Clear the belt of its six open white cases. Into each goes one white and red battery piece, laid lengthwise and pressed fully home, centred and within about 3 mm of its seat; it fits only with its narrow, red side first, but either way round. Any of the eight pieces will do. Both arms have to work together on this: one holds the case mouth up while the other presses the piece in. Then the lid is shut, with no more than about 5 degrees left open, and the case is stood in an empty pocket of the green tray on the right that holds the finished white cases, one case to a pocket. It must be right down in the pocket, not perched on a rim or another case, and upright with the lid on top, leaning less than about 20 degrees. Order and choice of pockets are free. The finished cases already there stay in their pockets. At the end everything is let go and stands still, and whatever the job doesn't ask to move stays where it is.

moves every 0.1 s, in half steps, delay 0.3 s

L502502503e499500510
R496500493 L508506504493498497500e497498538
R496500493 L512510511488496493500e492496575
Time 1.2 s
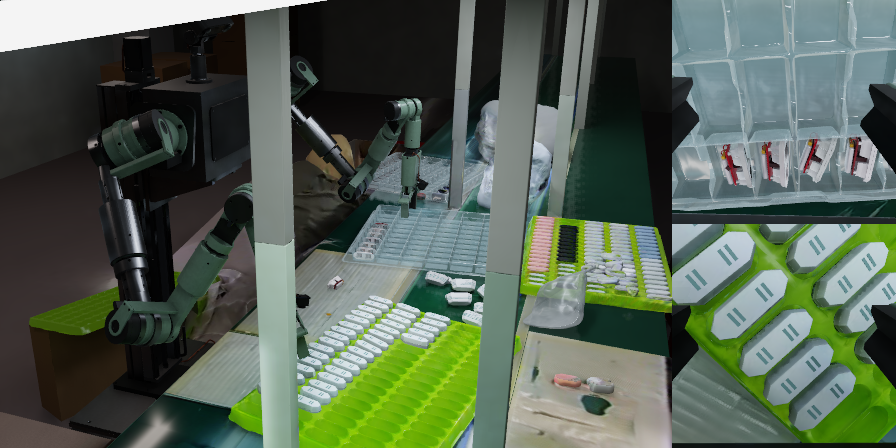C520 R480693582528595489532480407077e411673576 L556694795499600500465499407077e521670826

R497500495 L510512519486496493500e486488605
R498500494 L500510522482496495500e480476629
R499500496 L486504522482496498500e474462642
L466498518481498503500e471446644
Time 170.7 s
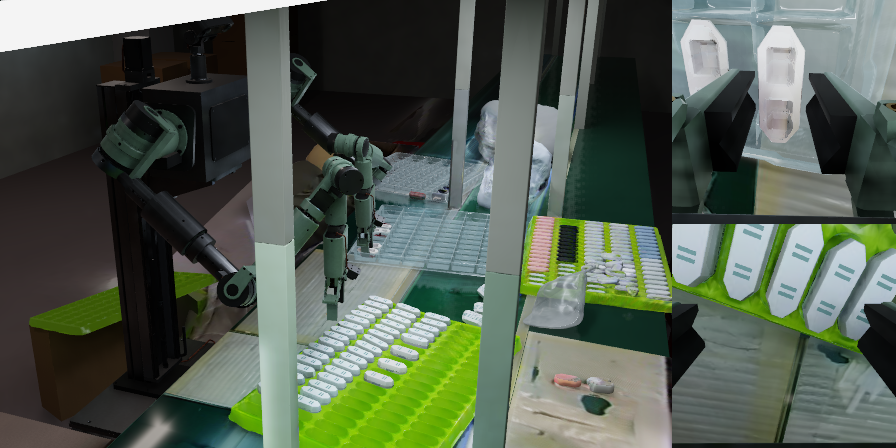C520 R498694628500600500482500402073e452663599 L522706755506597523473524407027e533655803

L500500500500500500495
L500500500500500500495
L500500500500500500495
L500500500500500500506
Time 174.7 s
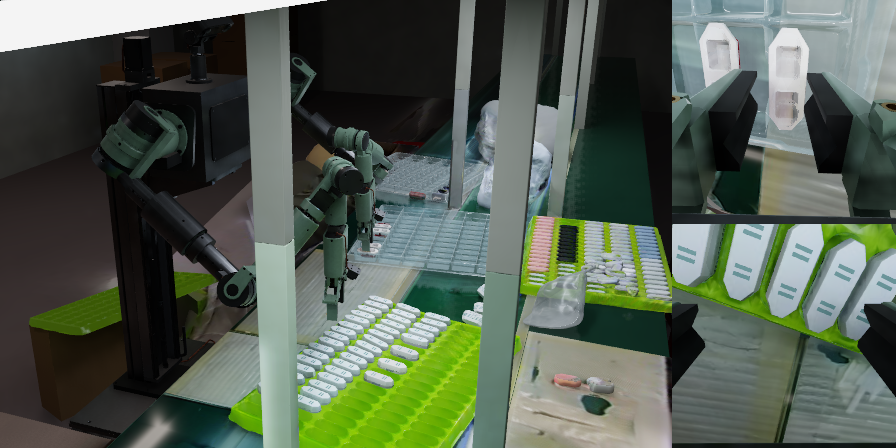C520 R498694628500600500482500402073e452663599 L522702754507597523473525407025e534654800

L500504500
L497508499
L500512500
L500514500
L500512500
L500508500
hold
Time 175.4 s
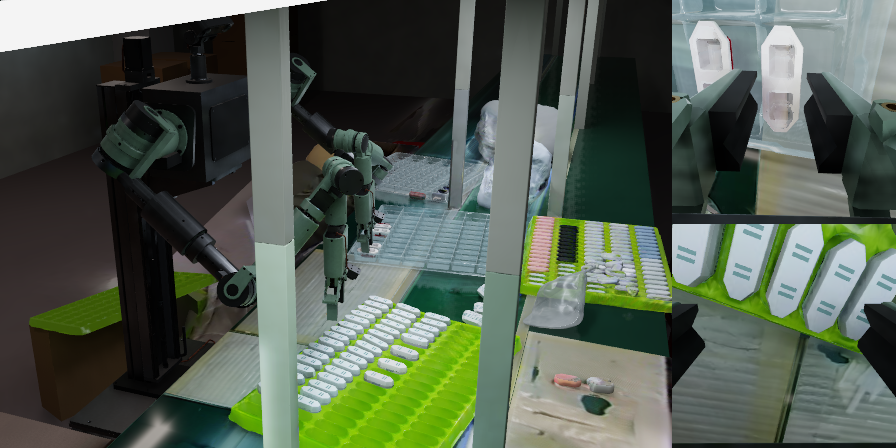C520 R498694628500600500482500402073e452663599 L522704754507597523473524407025e533654801

hold
hold
hold
L499500503
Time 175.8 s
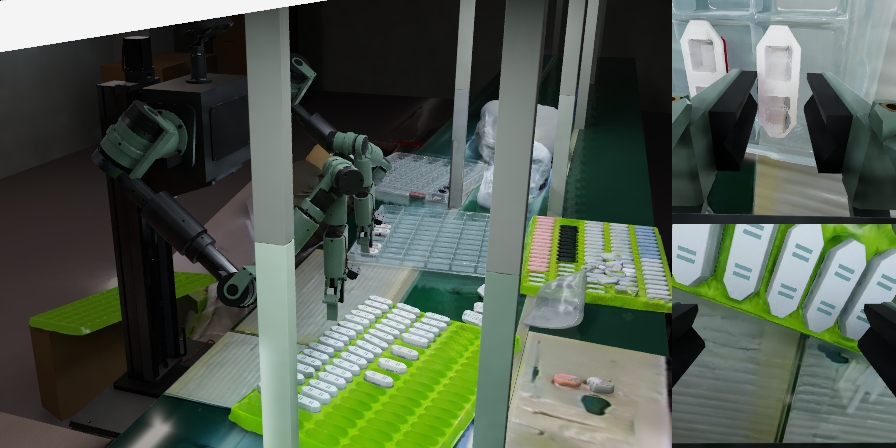C520 R498694628500600500482500402073e452663599 L522705754507597523473524407025e533655802

L501500504
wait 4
L500502500
L500506500
L500506500
L501506502
L500502500
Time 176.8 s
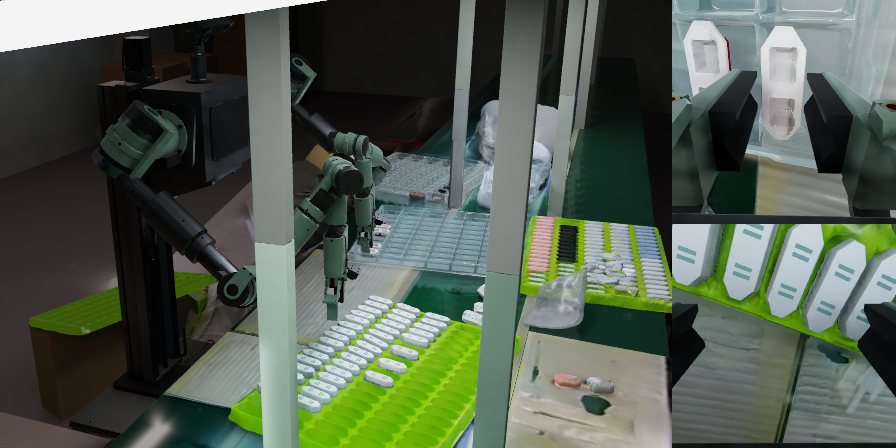C520 R498694628500600500482500402073e452663599 L522705754507597523473524407025e533655802

hold
hold
hold
L500500500500500500495
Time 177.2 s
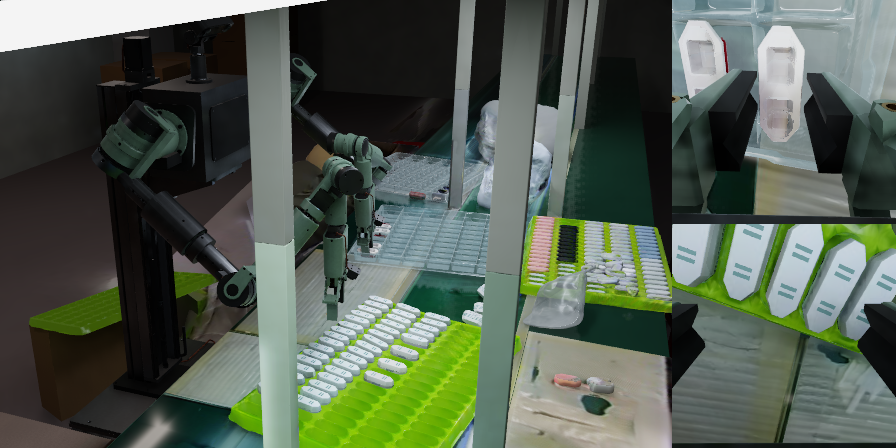C520 R498694628500600500482500402073e452663599 L522706754507597523473524407025e533655802

L500500500500500500495
L500500500500500500495
L500502500500500500492
L500502500500500500495
L499500498500500500493
L499500498500500500495
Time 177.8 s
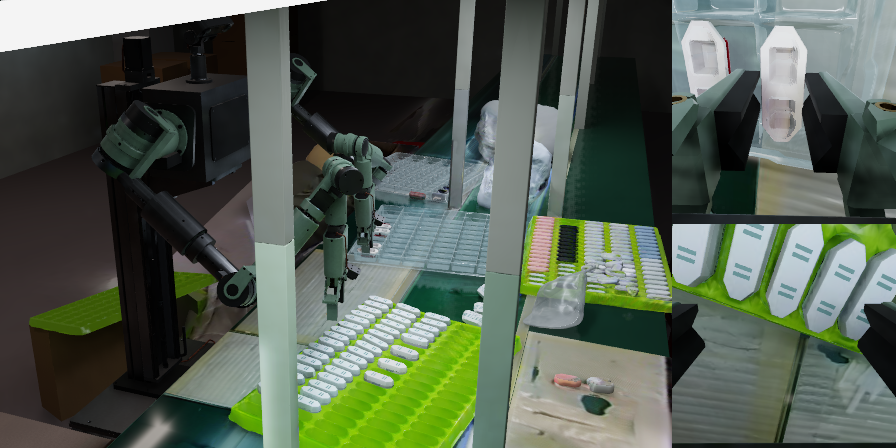C520 R498694628500600500482500402073e452663599 L522706755507597523473524407022e533655802

L500500500500500500495
L500500500500500500506
hold
hold
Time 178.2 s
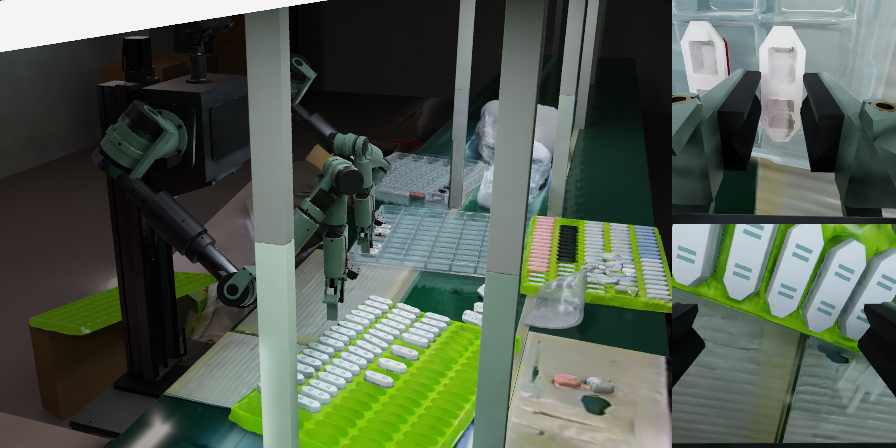C520 R498694628500600500482500402073e452663599 L522706754507597523473524407021e533655802

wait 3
L499496498500500500504
L498490497
L499484498
L500480500
L502488499
hold
hold
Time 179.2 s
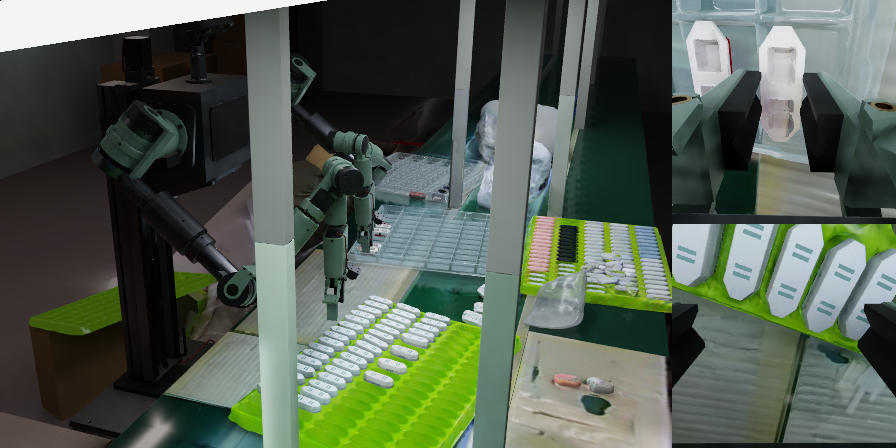C520 R498694628500600500482500402073e452663599 L522704754507597524473525407020e533654801

hold
L499486498
L499472498
L488472453498516504500
L478480405497530509500
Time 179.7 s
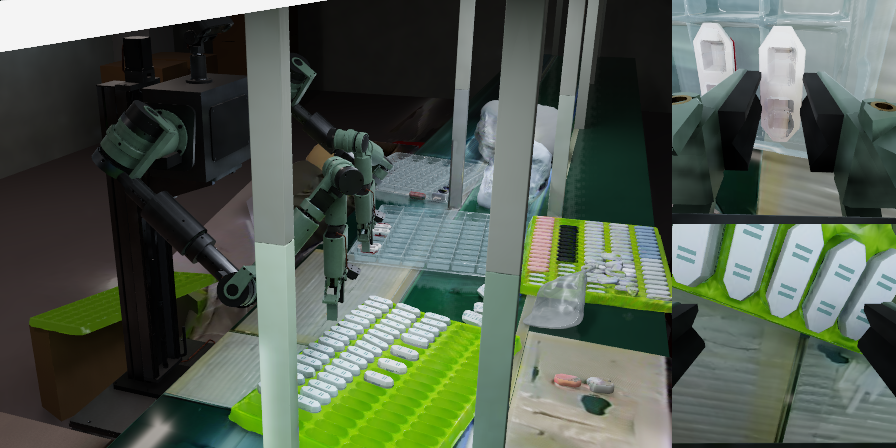C520 R498694628500600500482500402073e452663599 L522702754507597524473525407020e533653799

L469492374493558514500
L467500359491582518500
L464502348489594517500
L461500343487600516500
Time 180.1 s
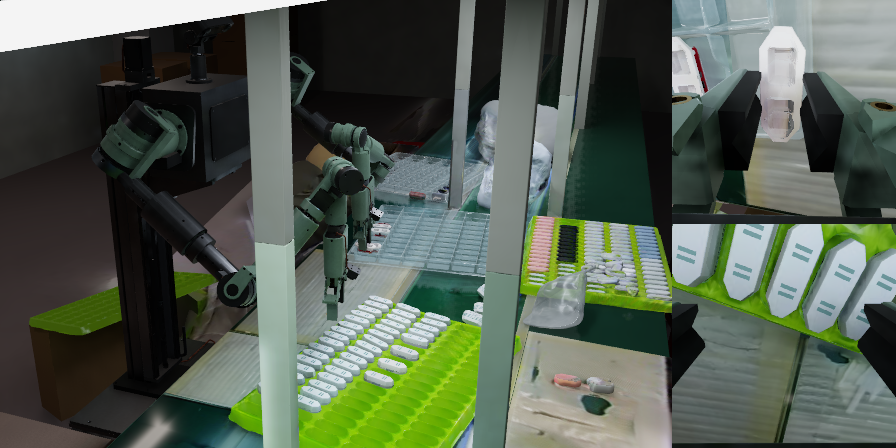C520 R498694628500600500482500402073e452663599 L518698737506598519447519417020e533647786

L462498348487596513500
L466498355488592511500
L470508371487572506500
L473518386489554502500e467454436
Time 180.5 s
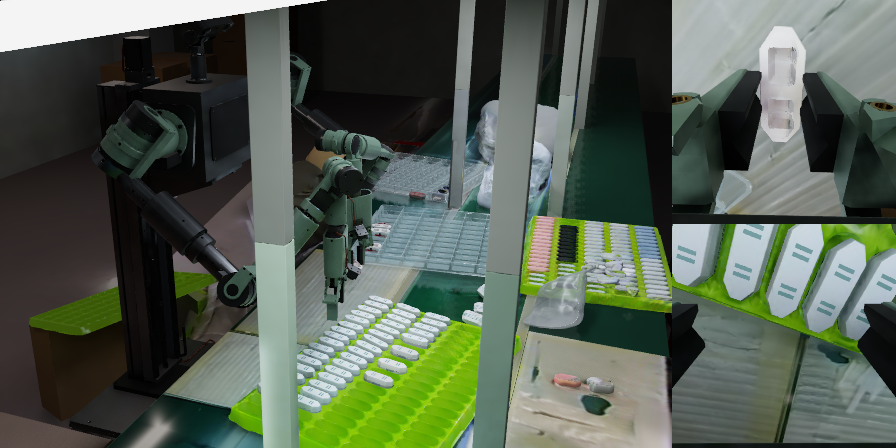C520 R498694628500600500482500402073e452663599 L510698704503600507403504477020e530636768

L484522439496528501500e483468463
L496518483
L499512498
hold
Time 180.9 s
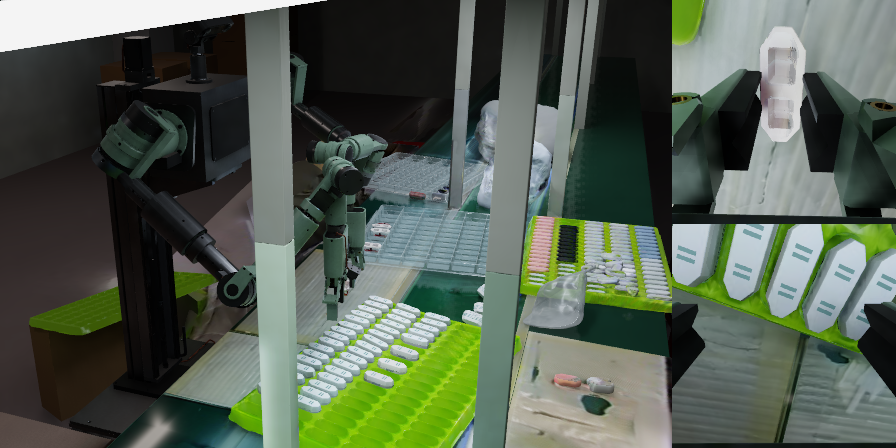C520 R498694628500600500482500402073e452663599 L504702681501600499402501519020e525628756

hold
hold
L502506499501500497500
L503514501500498493500
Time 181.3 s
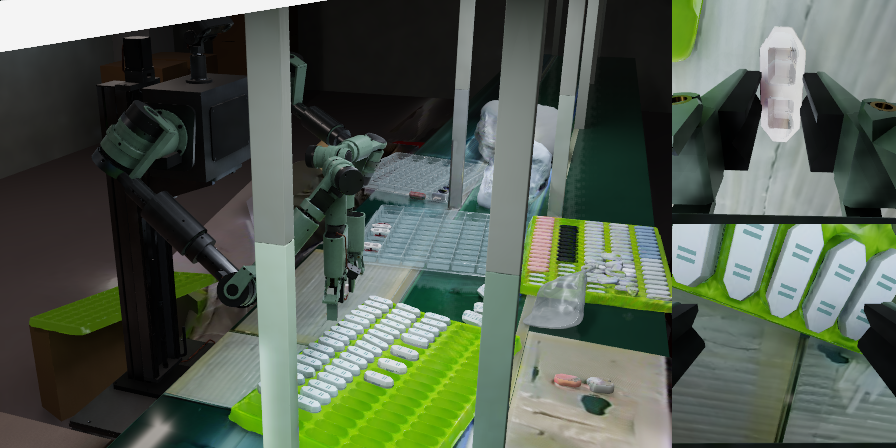C520 R498694628500600500482500402073e452663599 L504703682501600500402501519020e524627755

L500514500
L500510500e508488502
L500506500499500498516e508486502
L503500501499500498516
L500500500500500500513
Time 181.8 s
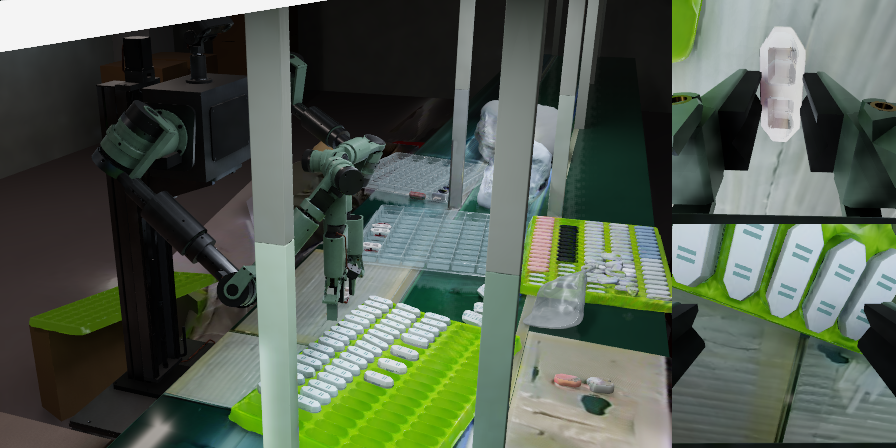C520 R498694628500600500482500402073e452663599 L504706682504600500402504518020e524628755

hold
hold
hold
hold
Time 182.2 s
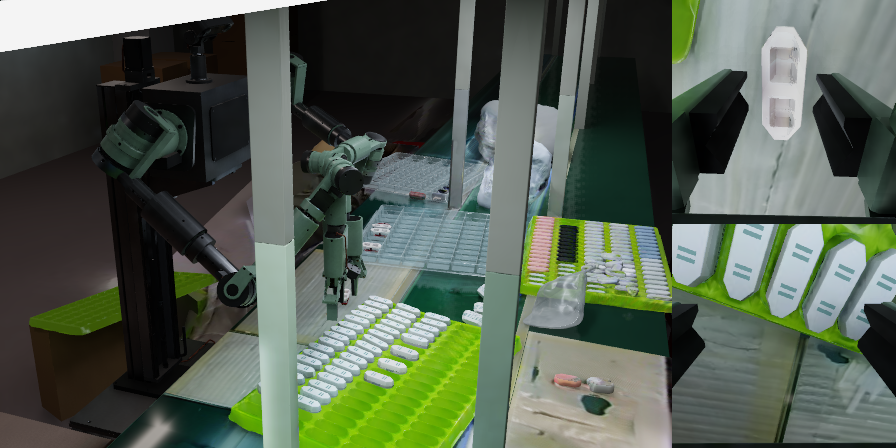C520 R498694628500600500482500402073e452663599 L504706681505600499402505518035e525626755

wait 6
L500490500500500500510
L500482500500500500510
L516466502499506498538
L529450505499512496532
R501502516 L570464509501526490522e536450515
R503502534e511494509 L607482513503538486506e542454527
